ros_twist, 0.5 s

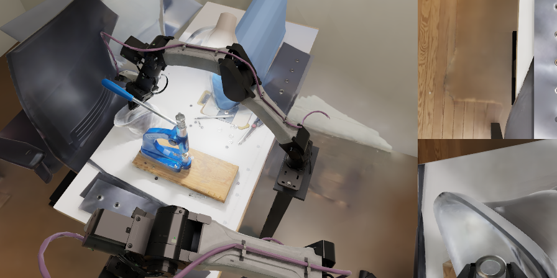R 557 -170 136, 35 42 -84, -7 -88 -47, 16. L 270 278 323, 49 2 -87, 3 -100 0, 90. Camera 53 369 977, 22 -51 -83, -92 -39 0

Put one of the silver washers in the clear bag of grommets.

right_twist: {linear: {x: 0.001, y: 0.000, z: 0.000}, angular: {x: 0.00, y: 0.00, z: 0.00}}
right_gripper: {position: 0.012}
left_twist: {linear: {x: 0.000, y: 0.000, z: 0.000}, angular: {x: 0.00, y: 0.00, z: 0.00}}
left_gripper: {position: 0.090}
